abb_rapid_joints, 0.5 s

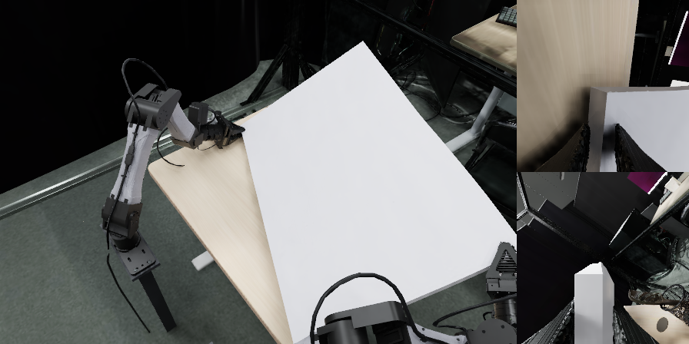R joints -36 137 101 81 -72 101, 529 -414 327, 74 64 20, 49 -31 -82, 22. L joints 31 139 68 43 39 -74, 516 417 24, 92 -18 -35, 35 -3 93, 21. Camera -49 -412 953, 40 52 -75, 79 -61 0
T_ROB_R: MoveAbsJ [-36.2,136.7,101.0,81.3,-72.4,100.5], vmax, fine, tool0;
T_ROB_R: g_MoveTo 22.3;
T_ROB_L: MoveAbsJ [31.5,138.6,68.1,43.0,38.7,-73.6], vmax, fine, tool0;
T_ROB_L: g_MoveTo 21.1;

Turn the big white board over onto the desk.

T_ROB_R: MoveAbsJ [-35.1,137.5,101.9,81.2,-76.0,99.0], vmax, fine, tool0;
T_ROB_R: g_MoveTo 0.0;
T_ROB_L: MoveAbsJ [29.7,140.0,69.4,47.1,38.1,-74.8], vmax, fine, tool0;
T_ROB_L: g_MoveTo 20.1;
